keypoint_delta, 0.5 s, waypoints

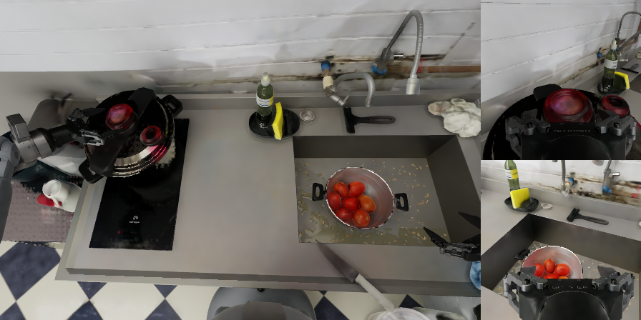R 470 719 148, -28 60 75, 93 -1 36, 102. L -426 644 450, 66 42 62, 69 0 -73, 102. Camera 899, -6 91 42, 100 7 0

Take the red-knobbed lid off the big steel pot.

L519512516471501530528502470
